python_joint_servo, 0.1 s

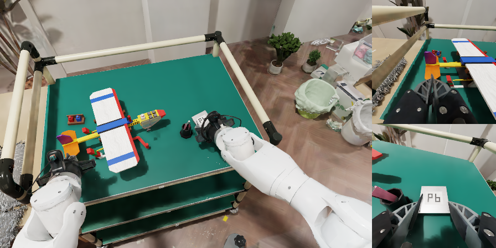R joints -43 -59 28 -59 57 21 -13, 678 -191 30, 81 12 -58, 23 -96 12, 61. L joints 70 -58 -65 -96 -61 38 44, 585 265 109, 81 13 -57, 16 -99 0, 0. Camera 183 14 767, 56 -15 -82, -24 -97 1
right.servo_j([-0.744, -1.038, 0.489, -1.036, 0.999, 0.360, -0.231])
right.gripper.move(0.061)
left.servo_j([1.227, -1.011, -1.141, -1.680, -1.060, 0.655, 0.769])
left.gripper.move(0.000)

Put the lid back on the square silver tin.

right.servo_j([-0.729, -1.052, 0.486, -0.997, 0.992, 0.352, -0.211])
right.gripper.move(0.020)
